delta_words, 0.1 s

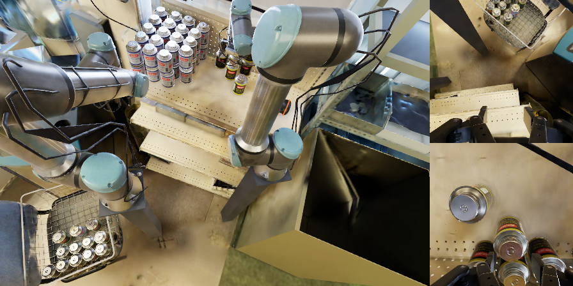R 179 743 900, 10 96 27, -93 -1 38, 56. L -311 811 622, 0 100 0, -89 0 46, 57. Camera 876, 10 87 48, 99 -11 0

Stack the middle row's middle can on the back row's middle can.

R right 3 down 21 away 5 tipaway 0 close 1 L right 0 close 1
